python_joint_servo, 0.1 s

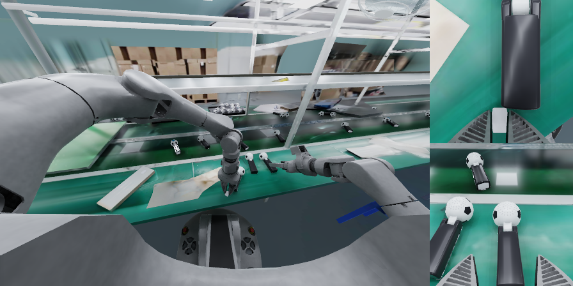R joints -98 -41 17 -120 40 -59 8, 316 -357 87, 75 17 -64, 22 -98 0, 70. L joints -13 5 125 -81 -164 38 47, 171 -45 15, 1 0 -100, -45 -89 0, 18. Base. Camera -234 23 600, 84 0 -55, 0 -100 0
right.servo_j([-1.712, -0.707, 0.301, -2.097, 0.700, -1.037, 0.143])
right.gripper.move(0.070)
left.servo_j([-0.218, 0.083, 2.184, -1.406, -2.861, 0.661, 0.815])
left.gripper.move(0.018)
base.move(0.000, 0.000, 0.000)

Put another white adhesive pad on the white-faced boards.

left.servo_j([-0.244, 0.094, 2.178, -1.435, -2.890, 0.660, 0.830])
left.gripper.move(0.015)
